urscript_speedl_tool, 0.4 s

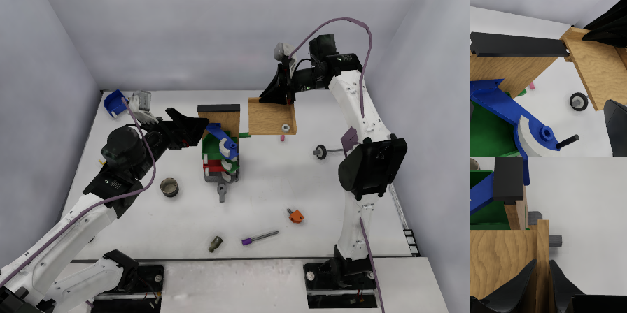R 86 563 550, -96 28 2, 2 -2 100, 8. L -105 531 430, 47 2 88, 72 -58 -38, 92. Camera 852, 1 85 53, 100 -1 0

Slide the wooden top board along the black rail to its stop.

speedl(in_tool([0.001, 0.000, 0.004, 0.00, 0.01, 0.00]), a=5) # right
rq_move(255) # right
speedl(in_tool([0.008, -0.002, 0.002, -0.01, 0.02, 0.01]), a=5) # left
rq_move(0) # left
